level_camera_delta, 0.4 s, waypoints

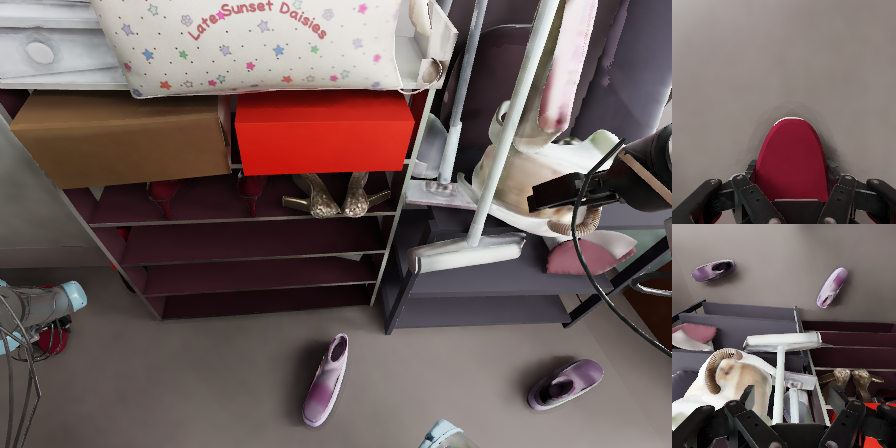R 325 337 327, -6 87 49, -99 1 -13, 87. L -815 1127 426, 0 100 0, -81 0 -58, 78. Camera 1134, 4 77 63, 100 -6 0

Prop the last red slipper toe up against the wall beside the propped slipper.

L503499498500500499459
